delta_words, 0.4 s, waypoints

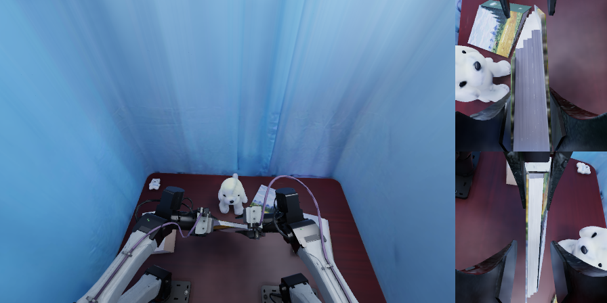R 30 659 282, -95 30 11, 1 -30 95, 40. L -57 696 301, 89 44 9, -7 35 -93, 35. Camera 881, -1 72 69, 100 1 0

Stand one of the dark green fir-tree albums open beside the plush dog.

R left 2 down 11 tipnear 2 cw 1 tipright 1 open 1 L right 0 tipaway 0 close 35
